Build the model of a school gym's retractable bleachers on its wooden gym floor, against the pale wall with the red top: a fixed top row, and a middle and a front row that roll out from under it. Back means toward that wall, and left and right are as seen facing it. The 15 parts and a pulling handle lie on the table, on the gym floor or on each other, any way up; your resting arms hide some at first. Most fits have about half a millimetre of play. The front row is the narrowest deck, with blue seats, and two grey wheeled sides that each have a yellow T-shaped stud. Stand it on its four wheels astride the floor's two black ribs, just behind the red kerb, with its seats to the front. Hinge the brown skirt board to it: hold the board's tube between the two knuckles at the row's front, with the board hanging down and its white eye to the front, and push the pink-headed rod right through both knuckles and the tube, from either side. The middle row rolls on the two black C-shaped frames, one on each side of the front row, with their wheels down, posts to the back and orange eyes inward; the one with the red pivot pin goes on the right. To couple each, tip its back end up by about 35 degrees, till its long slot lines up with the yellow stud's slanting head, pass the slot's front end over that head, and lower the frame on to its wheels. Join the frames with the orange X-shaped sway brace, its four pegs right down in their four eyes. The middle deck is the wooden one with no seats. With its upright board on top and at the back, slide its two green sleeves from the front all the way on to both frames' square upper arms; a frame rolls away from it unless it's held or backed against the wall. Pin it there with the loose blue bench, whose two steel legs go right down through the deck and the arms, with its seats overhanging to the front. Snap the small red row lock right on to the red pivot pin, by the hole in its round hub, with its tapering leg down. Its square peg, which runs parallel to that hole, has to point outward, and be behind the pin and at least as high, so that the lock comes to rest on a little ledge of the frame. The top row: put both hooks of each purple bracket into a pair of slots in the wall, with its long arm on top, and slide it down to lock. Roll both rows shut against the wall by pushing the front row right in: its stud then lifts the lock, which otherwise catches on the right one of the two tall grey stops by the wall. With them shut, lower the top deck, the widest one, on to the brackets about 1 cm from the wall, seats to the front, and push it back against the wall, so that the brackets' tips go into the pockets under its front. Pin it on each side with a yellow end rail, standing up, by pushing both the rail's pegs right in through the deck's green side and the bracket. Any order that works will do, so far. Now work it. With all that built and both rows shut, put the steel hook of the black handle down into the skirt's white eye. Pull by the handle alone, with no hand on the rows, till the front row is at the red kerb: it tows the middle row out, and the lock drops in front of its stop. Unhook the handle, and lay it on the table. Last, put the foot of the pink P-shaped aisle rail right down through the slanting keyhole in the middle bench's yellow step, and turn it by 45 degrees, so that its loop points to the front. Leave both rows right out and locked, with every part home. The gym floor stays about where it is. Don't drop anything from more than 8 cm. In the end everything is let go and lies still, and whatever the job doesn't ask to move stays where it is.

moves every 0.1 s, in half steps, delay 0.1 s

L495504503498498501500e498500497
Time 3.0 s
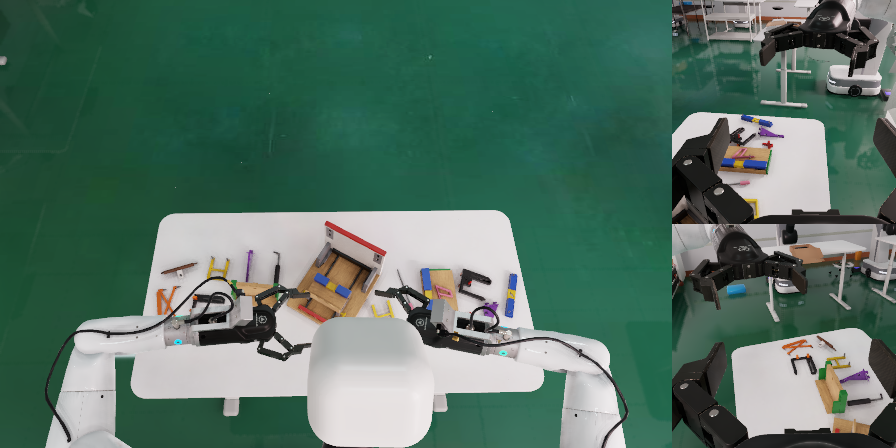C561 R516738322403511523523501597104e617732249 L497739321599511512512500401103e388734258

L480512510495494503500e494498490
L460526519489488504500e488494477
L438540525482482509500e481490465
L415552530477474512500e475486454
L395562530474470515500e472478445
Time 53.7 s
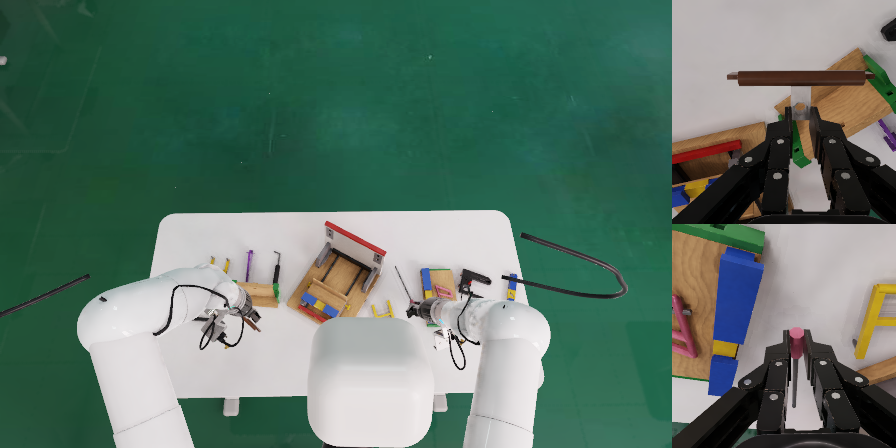C561 R564840361487592537406500466011e577692301 L448819350504598519423491564014e420676301

L541498483494478490490
L537498487494478490490
L532498488495482491490
L524498490496484493490
L515500494498492497490
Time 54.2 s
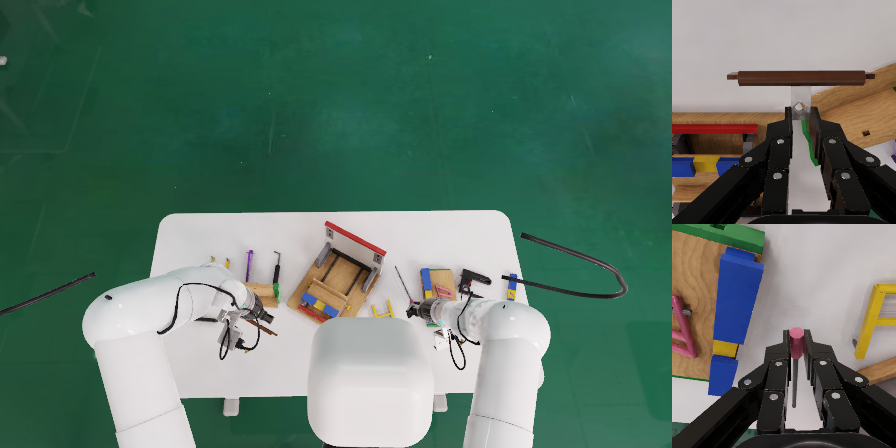C561 R564840361487592537406500466011e577692301 L456819345509598515413500549014e422676302

L513500495498494497490
L516500495498492497490
L516500495498490497490
L515500494498492497490
L516500492498492497490
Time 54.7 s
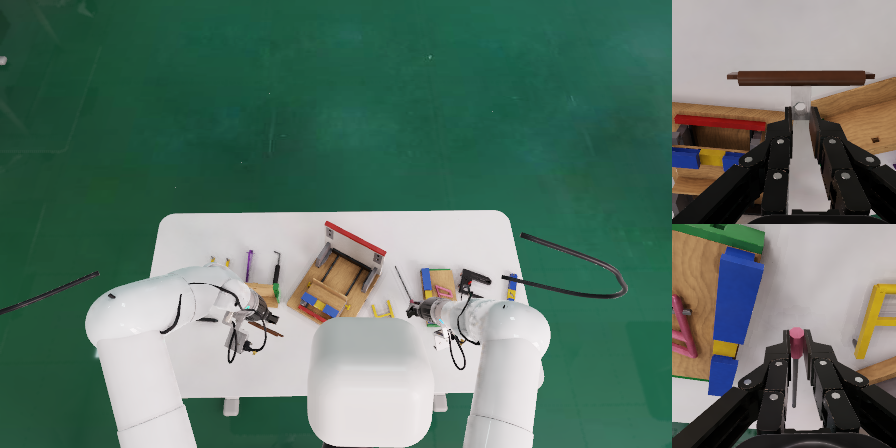C561 R564840361487592537406500466011e577692301 L459819344510599514409504542014e423676302

L513500495498492497490
L509498499
L504498502
hold
hold
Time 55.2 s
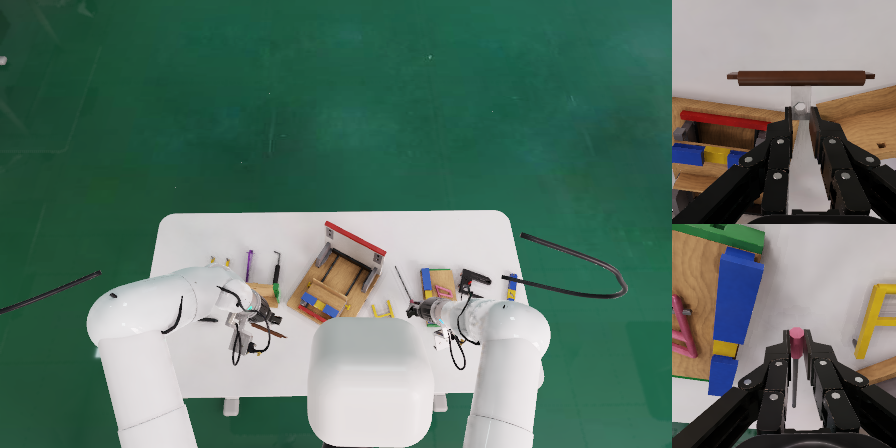C561 R564840361487592537406500466011e577692301 L460818343511598513408505540014e424676302

hold
L518500494497490495490
L532498488493478492490
L539500484492476491490
L541500483492478491490
L541500483492476491490
L541500483490476492490
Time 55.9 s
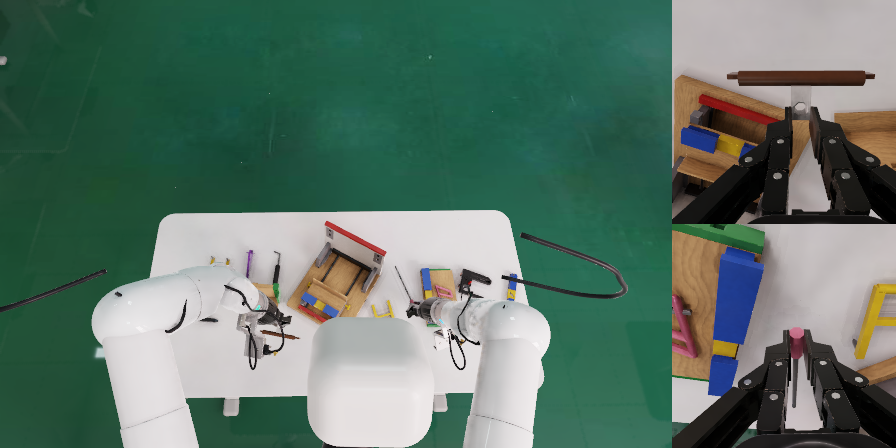C561 R564840361487592537406500466011e577692301 L469818340516598510403514518014e426676303

L540502481490478492490
L540502481490476492490
L540502481490476492490
L540502481490478492490
L541502483490478492490
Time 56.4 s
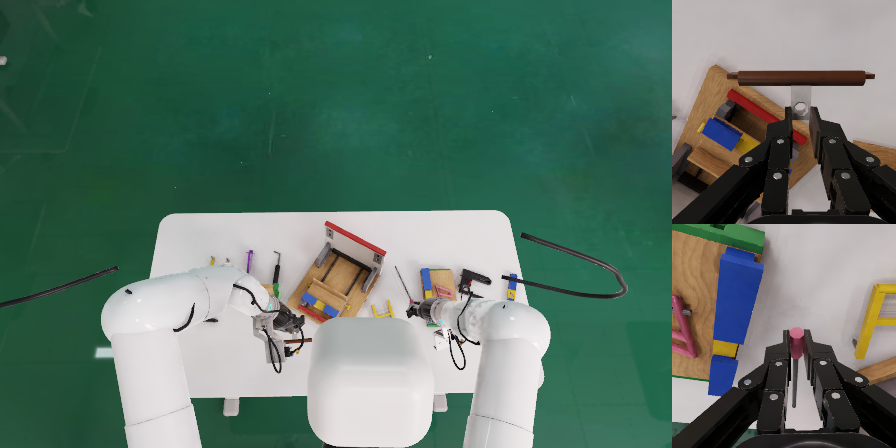C561 R564840361487592537406500466011e577692301 L480818334523597505403523492014e429677304

L542502484491476493490
L542502484491476493490
L540502481489478493490e508512505
L539502484489478493490e505514504
L538504482490476494490
